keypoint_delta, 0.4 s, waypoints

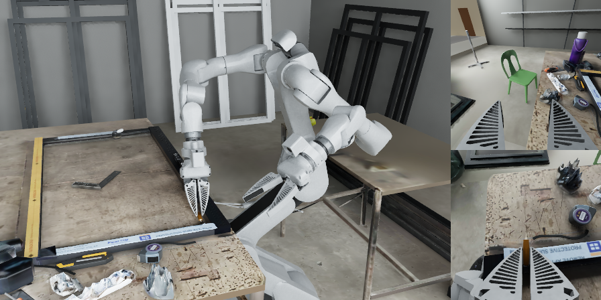R -89 738 1415, 9 92 -39, -98 0 -22, 12. L 90 574 1143, -73 47 -50, -56 0 83, 94. Base. Camera 832, 0 34 94, 100 0 0

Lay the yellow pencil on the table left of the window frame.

R543510477498499501522499503 L500500500497500504503500496
